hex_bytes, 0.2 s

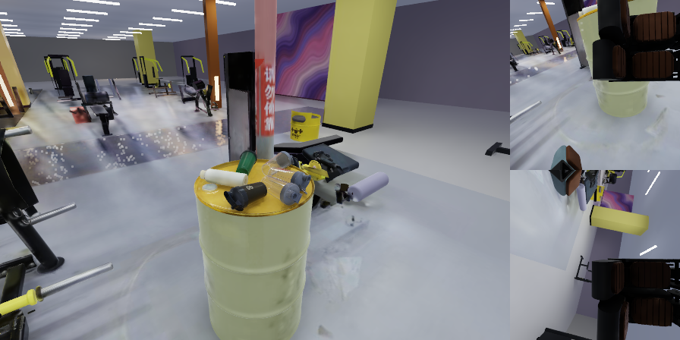R 785 451 139, 48 46 74, -45 86 -24, 145, tips -79 -43 124, -126 -204 91, -101 -217 86, -14 -82 62, 5 -92 53. L -371 723 310, -32 46 83, 94 9 32, 147, tips -81 47 121, -118 210 87, -92 222 82, -12 83 61, 8 92 53. Base. Head 0 24. Camera 544, 0 41 91, 100 0 0

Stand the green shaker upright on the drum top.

80A6A880779780D6AD008800800800800800800800800800800800800800800800800800800800800800008800800800800800800800800800800800800800800800800800800800800
